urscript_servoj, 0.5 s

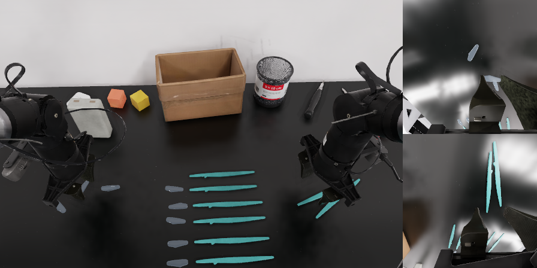R joints 19 103 -62 3 52 86, 303 -195 52, -1 2 -100, -93 -36 1, 55. L joints -8 103 -60 1 51 -80, 313 269 45, 0 -1 -100, 97 -25 0, 34. Camera 22 29 593, 61 0 -79, -1 -100 -1
servoj([0.3266, 1.7941, -1.0881, 0.0602, 0.9163, 1.5026]) # right
rq_move(114) # right
servoj([-0.1408, 1.8003, -1.0454, 0.0099, 0.8849, -1.4005]) # left
rq_move(168) # left

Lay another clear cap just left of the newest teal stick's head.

servoj([0.2999, 1.7652, -1.0538, 0.0412, 0.9025, 1.4486]) # right
rq_move(111) # right
servoj([-0.1464, 1.7896, -1.0524, 0.0097, 0.9002, -1.3974]) # left
rq_move(185) # left
